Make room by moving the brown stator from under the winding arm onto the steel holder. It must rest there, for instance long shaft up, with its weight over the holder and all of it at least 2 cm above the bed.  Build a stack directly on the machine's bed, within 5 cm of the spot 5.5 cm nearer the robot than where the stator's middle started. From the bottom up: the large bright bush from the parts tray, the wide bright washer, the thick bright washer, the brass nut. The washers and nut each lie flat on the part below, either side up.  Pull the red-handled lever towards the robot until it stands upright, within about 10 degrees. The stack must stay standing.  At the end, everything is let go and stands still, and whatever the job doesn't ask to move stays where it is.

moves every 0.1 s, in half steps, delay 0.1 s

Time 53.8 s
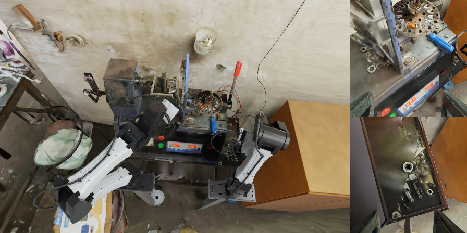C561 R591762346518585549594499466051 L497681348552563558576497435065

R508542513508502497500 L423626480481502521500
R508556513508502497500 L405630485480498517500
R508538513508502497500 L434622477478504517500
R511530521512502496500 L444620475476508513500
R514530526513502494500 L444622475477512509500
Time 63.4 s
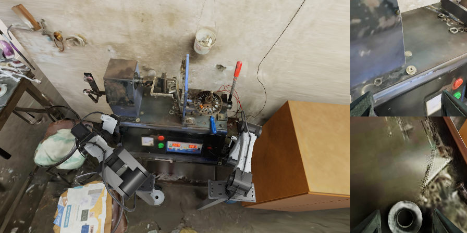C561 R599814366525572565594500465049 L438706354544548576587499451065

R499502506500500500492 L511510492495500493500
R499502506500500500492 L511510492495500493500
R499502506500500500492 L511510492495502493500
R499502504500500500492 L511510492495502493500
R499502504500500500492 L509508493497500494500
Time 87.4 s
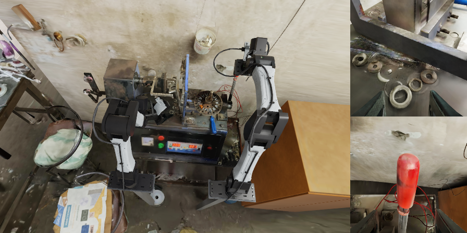C561 R582678414506578563600500491054 L496727385579546540547497412043

R499490496 L507514509492500503500
R499490496 L505514505492500503500
R499492496 L503518504492498503500
R499496496 L502522502493498505500
L505524503493500505500
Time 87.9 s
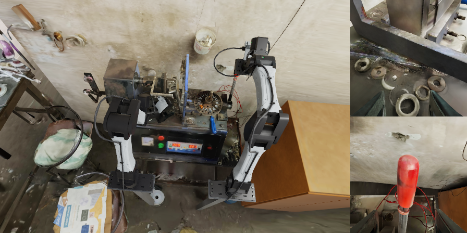C561 R582676414506577564600500491054 L497728388579547540547497412043

R500506500 L502524500493500505500
R500508500 L497524496493498505500
R500508500 L495524493490498503500
R500508500 L494524489490498503500
R500508500 L494526487490500503500
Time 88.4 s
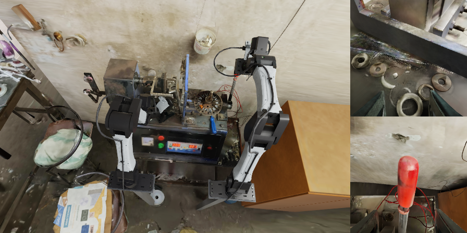C561 R582675414506576564600500491054 L498731388577550539547496412043

R500508500 L494524489490500503500
R500508500 L494526487490498503500
R500508500 L500500500500500500500
R500508500
R500508500
R500508500
R500506500
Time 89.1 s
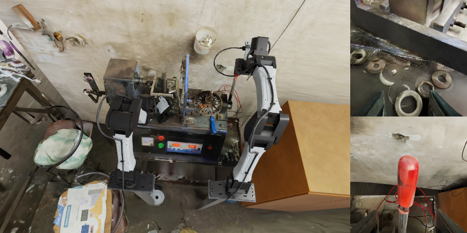C561 R582676414506577564600500491054 L498732388577550539547496412043

hold
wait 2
L500500500500500500495
L500500500500500500495
L500500500500500500493
L500500500500500500493
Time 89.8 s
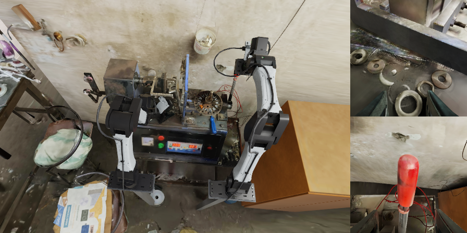C561 R582676414506577564600500491054 L498732388577550539547496412036

L500500500500500500493
L500500500500500500493
L500500500500500500493
L500500500500500500493
L500500500500500500493
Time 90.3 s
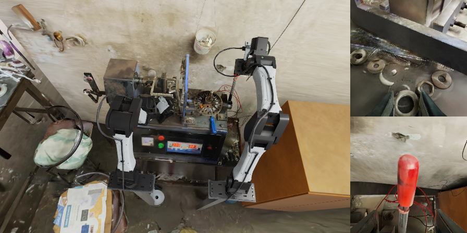C561 R582676414506577564600500491054 L498732388577550539547496412025

L500500500500500500493
L500500500500500500495
L500500500500500500495
L497490490502500498506
L491478481503500495500
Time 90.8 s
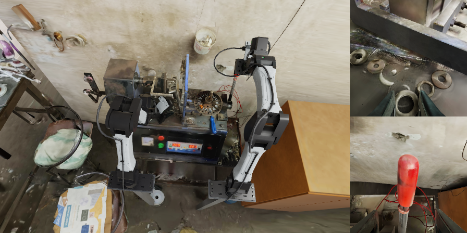C561 R582676414506577564600500491054 L498732388577550539547496412024

L480466460505500491500
L471456439506500487500
L462450441506490487500
L459452449509482489500
L455456464507468493500
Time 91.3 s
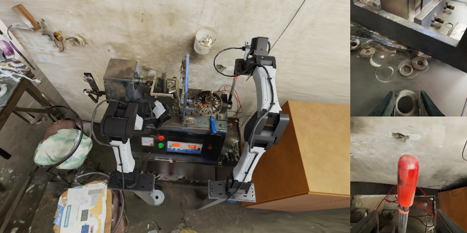C561 R582676414506577564600500491054 L493729379577548542550494414024

L450462475503458495500
L441468484502448500500
L434470491502442500500
L430474491500438502500
L428478490498436502500
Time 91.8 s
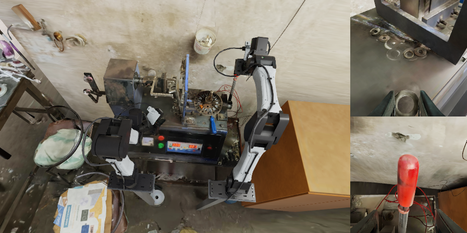C561 R582676414506577564600500491054 L483723371563547562572495431024

L428478488498436502500
L431488483494438503500
L445502483492452501500
L449510485490456501500
L451516482488458502500
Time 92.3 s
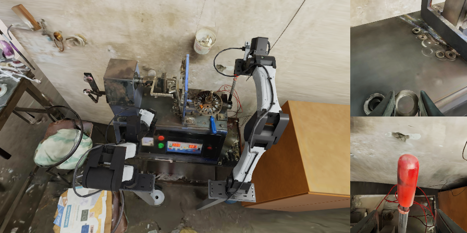C561 R582676414506577564600500491054 L474717369541546579589497455024

L457510482490460501500
L464508485494468501500
L466516490494474501500
L469524496496480501500
L472520500500482500500
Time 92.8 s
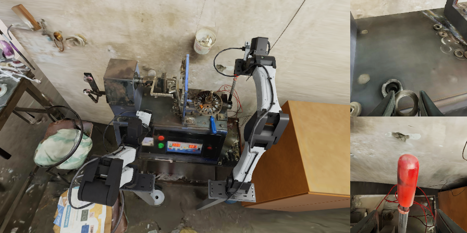C561 R582676414506577564600500491054 L469718367527549583596496472024

L475514506504484499500
L477500511510486499500
L483490510512490498500
L485486508512492498500
L487486506510492499500
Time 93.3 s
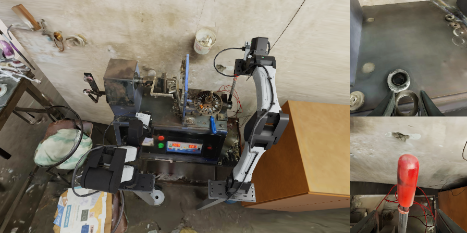C561 R582676414506577564600500491054 L467722367522550584597496477024

L488490502506494499500
L488494500504494499500
L490496499504494499500
L490496499504494499500
L490496499504496499500
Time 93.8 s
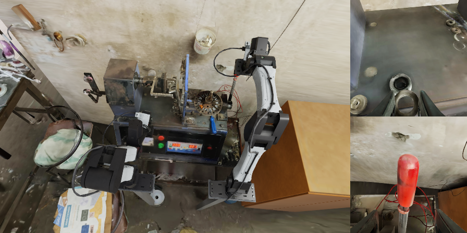C561 R582676414506577564600500491054 L466721368521549585597497478024

L490496497
L490498497
L490498497
L492498497
L492498497
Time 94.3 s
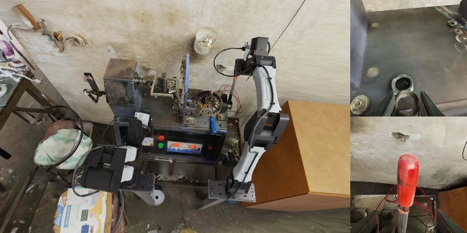C561 R582676414506577564600500491054 L466721368521548585598497478024

L492498497
L492498497
L492498497
L492498497
L492498497
L494498499
L498494500
L500494502
L500496500
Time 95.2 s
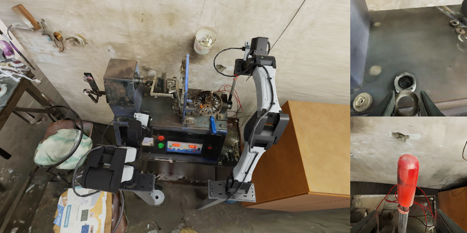C561 R582676414506577564600500491054 L465721368520548586598497479024

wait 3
L502504512
L503510524500498500500
L505518534
L506508544504496499500
L506488542512496498500
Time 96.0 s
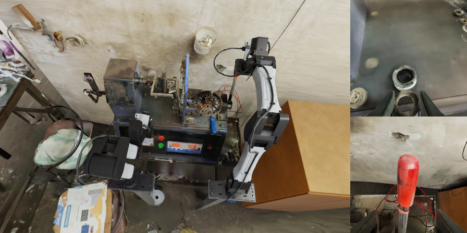C561 R582676414506577564600500491054 L465727369519552583598496480024

L505484540512496498500
L507486537510496499500
L507494537508498499500
L506496527506498499500
L505498522
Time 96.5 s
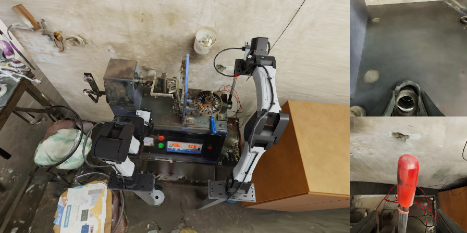C561 R582676414506577564600500491054 L465727374518550585598497482024

L505498520502498498500
L504504518
L506506515498500500500
L504510512
L504510512496500501500
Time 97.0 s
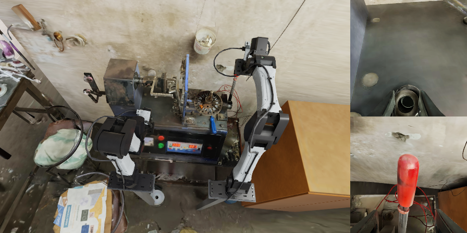C561 R582676414506577564600500491054 L465728376517550585598497482024

L504508512
L503506510
L503506508
L503508504
L503506506
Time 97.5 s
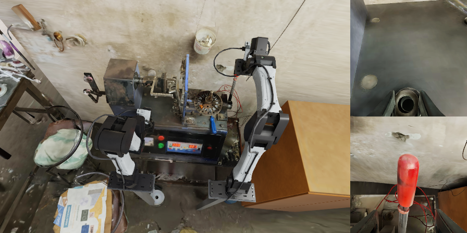C561 R582676414506577564600500491054 L465728376517550585598497482024

L503506506
L503506506
L503506506
L503504506
L503504506
L503506504
L502506502
L502508502
L502506502
L502506502
L502506502
L502506502
L502506502
L502506502
L502506502
L502506502
L502506502
L502506502
L502506502
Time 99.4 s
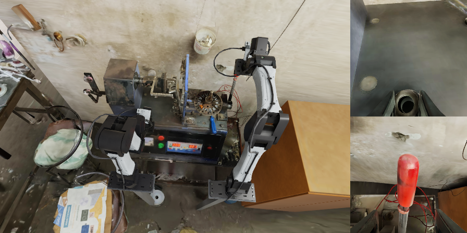C561 R582676414506577564600500491054 L465728377517550585598497482024

L502504500
L502504500
L502504500498500500517
L502504500498500500517
L502504502498500500511
L502504502
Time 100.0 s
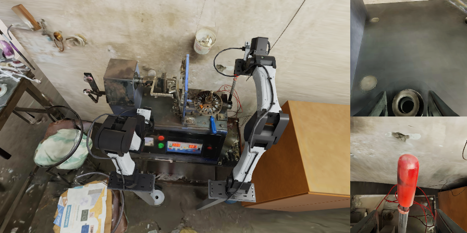C561 R582676414506577564600500491054 L465728377517550585598497482040

L502504502
L502504500
L501482490502500500500
L499458478508500499500
L509440475514502498500
L519440473514506496500
L542484494502510498500
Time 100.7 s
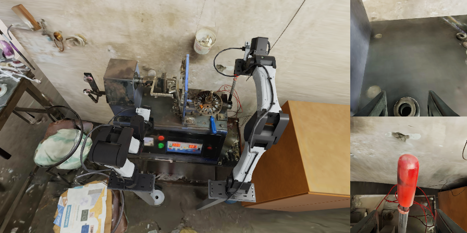C561 R582676414506577564600500491054 L467719376519543589598497481040

L556520510494512501500
L566540525490514501500
L568524541500514500500
L570502553508514497500
L570496553512514496500
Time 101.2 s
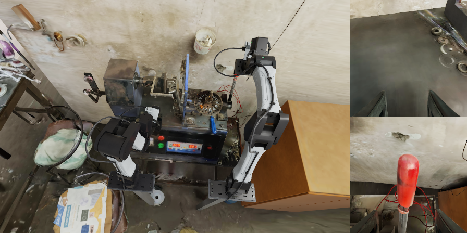C561 R582676414506577564600500491054 L480725379528547583595497469040

L568500555510510497500
L564506554508506497500
L548504544506502497500
L536504541
L528504539
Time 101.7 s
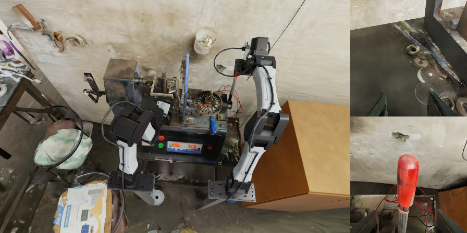C561 R582676414506577564600500491054 L492727389534545583593497464040

L525508537
L522506529
L515506524
L511506521
L509506519
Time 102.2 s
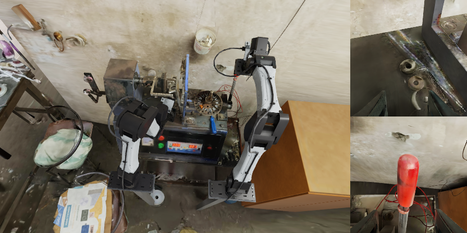C561 R582676414506577564600500491054 L496728396534543584593497464040

L508508517500500500500
L508510515
L506512515
L506510513
L503508508
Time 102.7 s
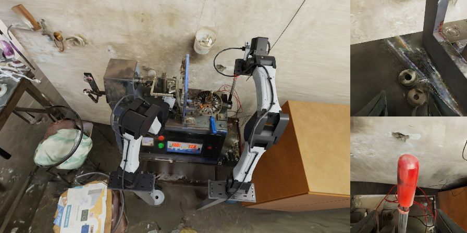C561 R582676414506577564600500491054 L498728399534541584593497464040

L500510502
L500510498
L500510498
L500510500
L500510500
L500510500
L500510500
L500510498
L500510500
L500508498
L500506500
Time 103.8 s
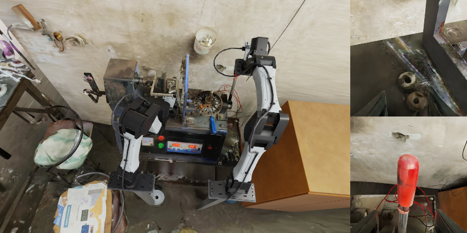C561 R582676414506577564600500491054 L498729400534542584593497464040

L500504500
L500506500
L500504500
L500504500
L500504500
L500504500
L500504500
L500504500
L500504500
L500504500
L500504500
L500504500
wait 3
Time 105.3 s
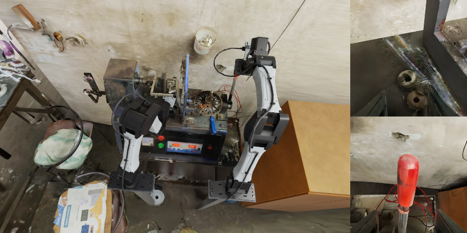C561 R582676414506577564600500491054 L498730400534543584593497464040

hold
L501500504
L503500510
L506502515
L508502517
L506504515
L506504513
L506506513
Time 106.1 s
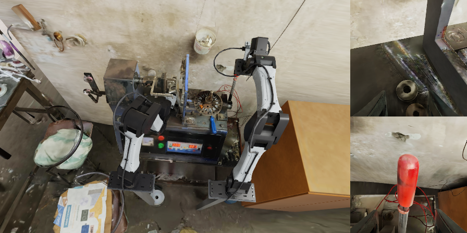C561 R582676414506577564600500491054 L500730403534542584593497464040

L506506513
L506508513
L506506513496500503500
L506506515
L504504512
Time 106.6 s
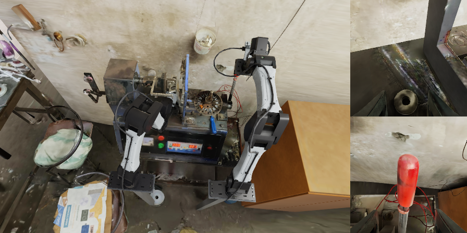C561 R582676414506577564600500491054 L501730406534543584593497464040

L501514506492500503500
L500522498488500504500
L497522496489500506500
L497522494488500504500
L497524492490500503500
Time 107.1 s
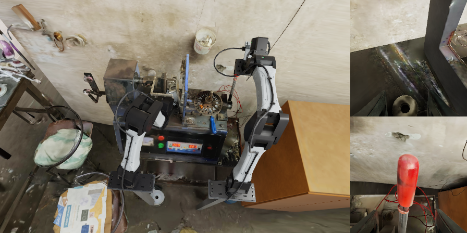C561 R582676414506577564600500491054 L502732407533546582593497464040

L497522492492500503500
L494528489490500503500
L494532487488500504500
L500500500500500500500
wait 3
L500502500500500500495
L500500500500500500495
L500502500500500500493
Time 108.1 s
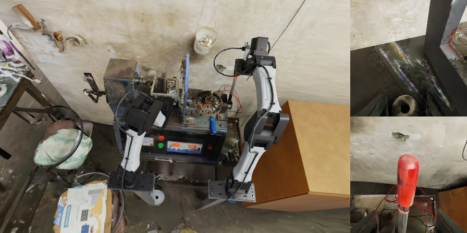C561 R582676414506577564600500491054 L502732407533547582593497464037

L500502500500500500493
L500502500500500500493
L500500500500500500493
L500502500500500500493
L500502500500500500493
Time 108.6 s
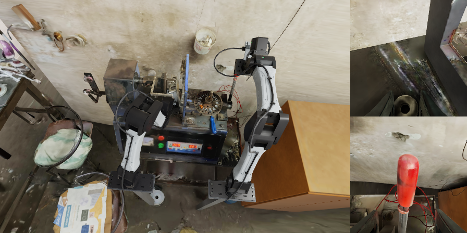C561 R582676414506577564600500491054 L502732408533547582593497464024

L500502500500500500493
L500502500500500500493
L500500500500500500495
L500502498500500500495
L500492500506500497506
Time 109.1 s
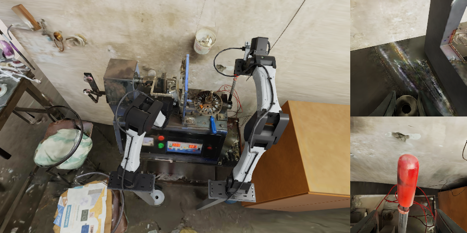C561 R582676414506577564600500491054 L502732408533547582593497464022

L500484502511500494500
L494480487513500494500
L488476469513500494500
L479476448508500497500
L475472439
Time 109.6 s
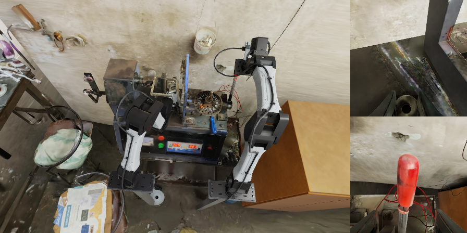C561 R582676414506577564600500491054 L501732405533543584593497464022

L468466428
L466460426
L474458443506500497500
L473450447510500497500
L468444446511500494500
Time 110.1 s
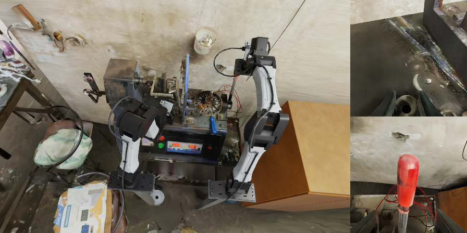C561 R582676414506577564600500491054 L494731391533546582593497464022

L468452444509500495500
L460452447508498497500
L453452450506494497500
L451458454504492497500
L445468451498492500500
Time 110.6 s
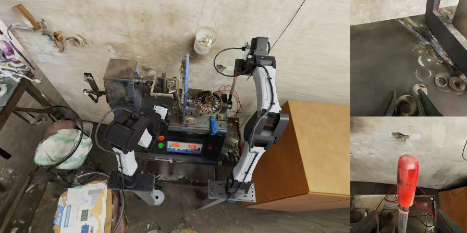C561 R582676414506577564600500491054 L487724380532544584594497466022

L436480448492490501500
L439488450490490503500
L445494451488492504500
L453506454486494504500
L455512454484496504500
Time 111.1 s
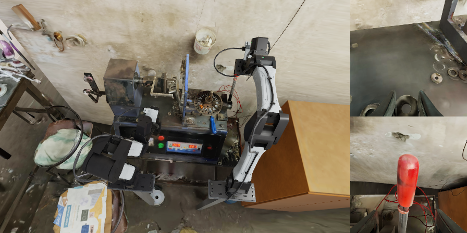C561 R582676414506577564600500491054 L476716373525543587596496474022

L464516457484498504500
L472516461486500504500
L482520468489502506500
L485522478492500503500
L484522486
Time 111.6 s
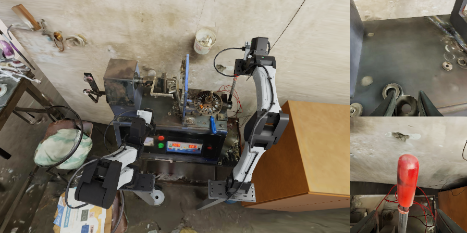C561 R582676414506577564600500491054 L469716368521547585597496478022

L483518492500498502500
L483512496
L486504500508498501500
L488494504512500498500
L496488503512500498500
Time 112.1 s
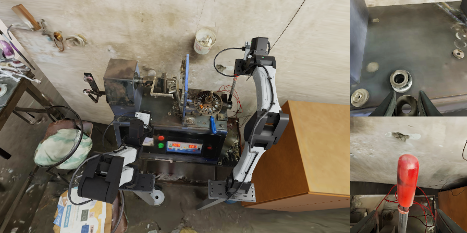C561 R582676414506577564600500491054 L466721366518551584598496481022

L500484502512502498500
L502484502510502501500
L502488500508502501500
L502490498506502501500
L500492498506502501500
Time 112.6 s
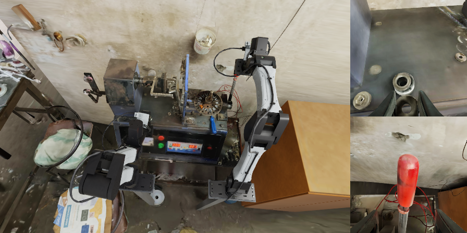C561 R582676414506577564600500491054 L465720367518549585598496482022

L500492498
L500492498
L501492496
L501492496506502501500
L501492496
L499492496
L500492498
L500492498
L500492498
L499494496
L499494496
L501494496
L499494496
L499494496
L499494496
L499494496
L499494496
L499494496
L501494496
L501500508
L500506518
L502510528506500501500
L503494538514500498500
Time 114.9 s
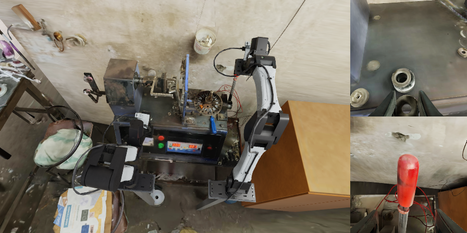C561 R582676414506577564600500491054 L465724367518552583598496482022

L503478550522500497500
L503472554524500497500
L502466544524500497500
L503466538522500497500
L502470532520500497500
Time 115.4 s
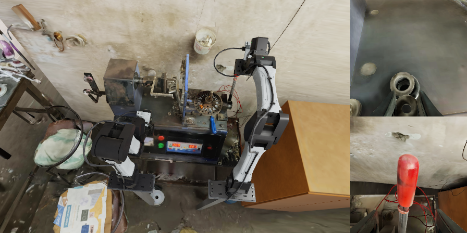C561 R582676414506577564600500491054 L466728373517551584598496482022

L502480530516500500500
L501484524512500500500
L500486518508500501500
L498490512
L499494510504500501500
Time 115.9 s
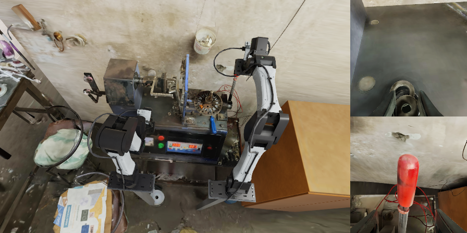C561 R582676414506577564600500491054 L466728377517548586598496482022

L499498508
L497502505500500502500
hold
hold
L496502499
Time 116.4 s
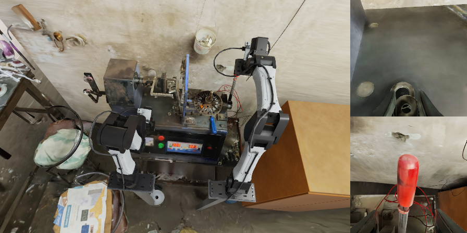C561 R582676414506577564600500491054 L466728378517547586598496482022

L496502499
L496502499
L498502498
L497502496
L497502496
L497502496
L497502496
L497502496
L497502496
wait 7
L499508494494500501500
L499516490490500501500
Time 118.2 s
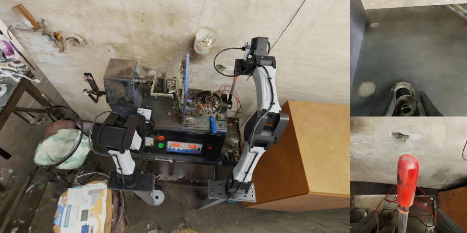C561 R582676414506577564600500491054 L466728378517548586598497482022

L498518488486500502500
L498522488484500502500
L499522490482500500500
L499522492482500500500
L499522490480500501500
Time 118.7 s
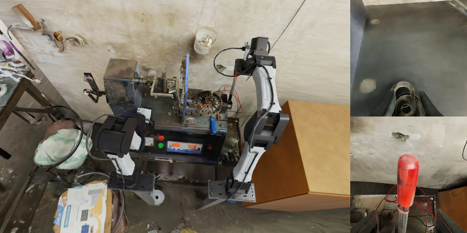C561 R582676414506577564600500491054 L466728377517551585598497483022

L501522490480500501500
L501522490478500501500
L501522490478500501500
L501522490478500501500
L501522490480500499500
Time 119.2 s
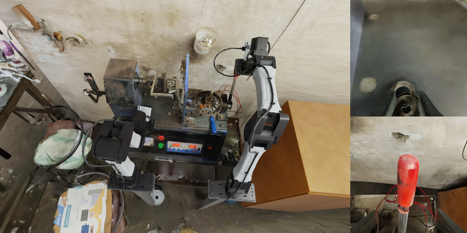C561 R582676414506577564600500491054 L466728378516556581598496483022

L500522488480500499500
L500520488478500499500
L500520488478500499500
L500520488478500499500
L501518490480500499500
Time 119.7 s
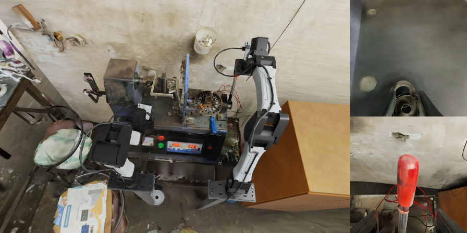C561 R582676414506577564600500491054 L466728378516562577598496483022

L501518490480500499500
L501518490482500498500
L501516490482498498500
L501516490484498498500
L501514490484498498500
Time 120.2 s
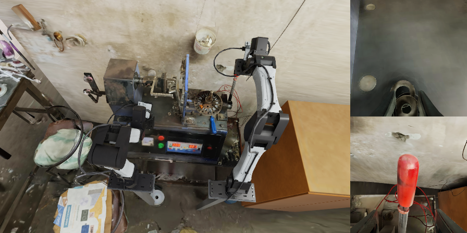C561 R582676414506577564600500491054 L466728378516567573598495483022

L501512492486498498500
L501512494488498498500
L503510492490500497500
L503510492492498497500
L503510490492498497500
